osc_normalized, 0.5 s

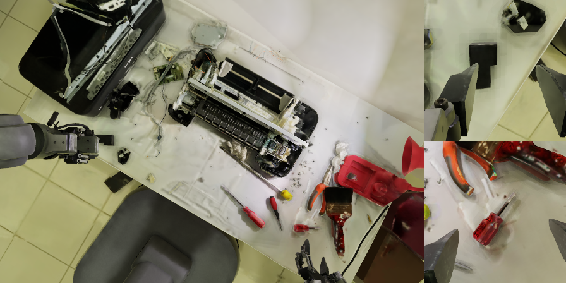R 313 -309 113, 57 0 -82, -20 -97 -14, 73. L 189 376 119, 10 -15 -98, -82 -57 0, 45. Camera 360 93 928, 4 3 -100, 58 -81 1

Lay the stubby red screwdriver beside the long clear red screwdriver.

[0.041, 0.057, -0.090, 0.125, 0.326, -0.396, -0.39, 0.000, 0.000, 0.000, 0.000, 0.000, 0.000, -0.05]
